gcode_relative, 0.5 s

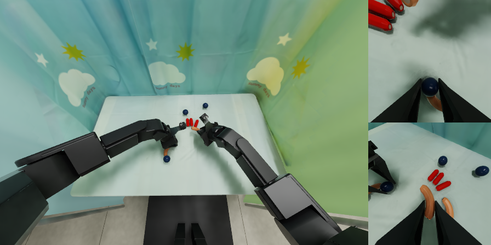R 497 -55 63, 52 49 -70, 68 -74 -2, 19. L 450 76 25, 1 -37 -93, -92 -38 14, 33. Base. Camera 219 25 629, 50 0 -87, 0 -100 0

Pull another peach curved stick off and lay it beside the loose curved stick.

T1 G91 G1 X56.2 Y-75.0 Z-15.0 A-0.1 B-0.9 C-7.4 S7.3
T2 G91 G1 X1.7 Y-28.5 Z1.7 A-0.5 B-0.5 C-34.0 S23.1
M100 (base) 0.0 0.0 0.1
